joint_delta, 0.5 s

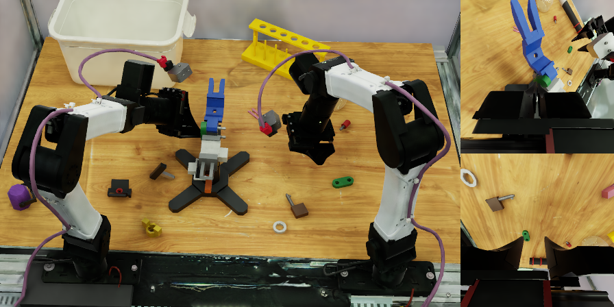R joints 27 97 71 -59 -10 -72, 276 -167 92, 0 20 -98, 99 17 3, 45. L joints -18 80 43 -2 36 -5, 298 102 132, 43 -75 -51, -61 -65 45, 0. Camera -668 0 1199, 64 2 -77, 3 -100 0

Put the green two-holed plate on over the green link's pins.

R551489421490704495499 L498494509498510500500
